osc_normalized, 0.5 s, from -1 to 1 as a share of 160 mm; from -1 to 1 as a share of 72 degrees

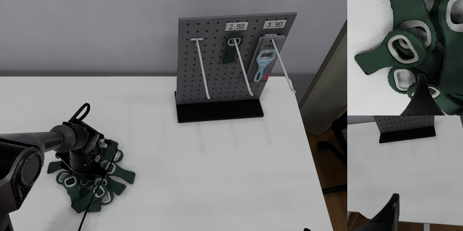R 99 -279 289, 78 19 -59, 10 -98 -18, 100. L 314 287 36, -8 26 -96, -36 -91 -21, 50. Camera 7 23 844, 53 -1 -84, -1 -100 1

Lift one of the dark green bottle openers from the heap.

[0.225, 0.314, 0.298, 0.310, 0.294, -0.133, -0.36, -0.008, -0.039, 0.152, 0.000, 0.004, -0.019, 0.53]
